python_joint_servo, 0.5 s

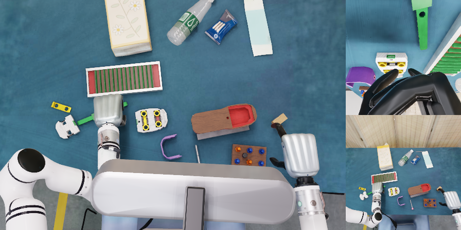R joints 30 -71 -21 -125 -71 104 -35, 317 -270 191, 25 57 -78, 94 6 34, 84, tips -30 84 132, -40 151 140, -43 79 92, -54 79 74, -68 84 61. L joints -62 -101 -11 -97 5 88 47, 412 165 62, 13 -56 -82, 98 20 1, 15, tips 28 98 113, 53 114 133, 49 78 87, 63 78 74, 72 83 55. Camera 209 1 1117, 19 1 -98, 3 -100 0
right.servo_j([0.530, -1.246, -0.359, -2.174, -1.231, 1.822, -0.609])
right.gripper.move(0.084)
right.move_thumb(-0.030, 0.084, 0.132)
right.move_index(-0.040, 0.151, 0.140)
right.move_middle(-0.043, 0.079, 0.092)
right.move_ring(-0.054, 0.079, 0.074)
right.move_little(-0.068, 0.084, 0.061)
left.servo_j([-1.076, -1.757, -0.189, -1.698, 0.083, 1.531, 0.819])
left.gripper.move(0.015)
left.move_thumb(0.028, 0.098, 0.113)
left.move_index(0.053, 0.114, 0.133)
left.move_middle(0.049, 0.078, 0.087)
left.move_ring(0.063, 0.078, 0.074)
left.move_little(0.072, 0.083, 0.055)

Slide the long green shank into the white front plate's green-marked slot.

right.servo_j([0.665, -1.407, -0.208, -2.220, -1.003, 1.767, -0.754])
right.gripper.move(0.087)
right.move_thumb(-0.030, 0.085, 0.131)
left.servo_j([-0.931, -1.680, -0.145, -1.723, 0.139, 1.525, 0.705])
left.gripper.move(0.033)
left.move_thumb(0.030, 0.095, 0.118)
left.move_index(0.053, 0.120, 0.135)
